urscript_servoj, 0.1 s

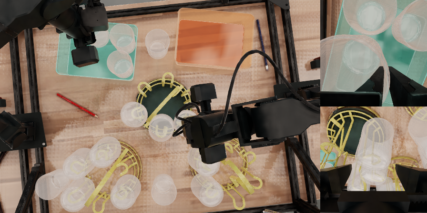R joints 6 91 80 -53 2 2, -29 -79 194, 1 43 -90, -100 -5 -3, 78. L joints 50 107 95 -71 7 38, 242 172 165, 0 -17 -99, -100 -9 1, 4. Camera 0 9 799, 4 -1 -100, -11 -99 1
servoj([0.1020, 1.5912, 1.3939, -0.9209, 0.0435, 0.0307]) # right
rq_move(5) # right
servoj([0.8691, 1.8597, 1.6552, -1.2388, 0.1305, 0.6607]) # left
rq_move(242) # left

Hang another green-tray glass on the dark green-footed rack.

servoj([0.0891, 1.4762, 1.3289, -0.8346, 0.0677, 0.0216]) # right
rq_move(0) # right
servoj([0.8940, 1.7651, 1.6234, -1.2109, 0.2329, 0.6815]) # left
rq_move(255) # left
